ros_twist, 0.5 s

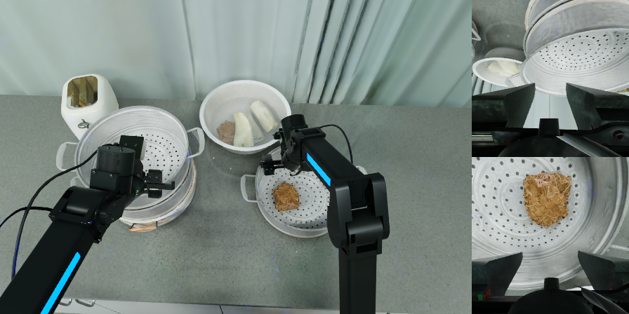R 484 -159 107, 26 8 -96, -13 99 4, 82. L 348 196 306, 65 -5 -76, 8 100 0, 40. Camera -5 -17 949, 54 1 -84, 0 -100 -1

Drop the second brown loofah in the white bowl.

right_twist: {linear: {x: -0.051, y: -0.011, z: -0.032}, angular: {x: 0.01, y: 0.15, z: -0.04}}
right_gripper: {position: 0.083}
left_twist: {linear: {x: 0.000, y: 0.000, z: 0.000}, angular: {x: 0.00, y: 0.00, z: 0.00}}
left_gripper: {position: 0.040}
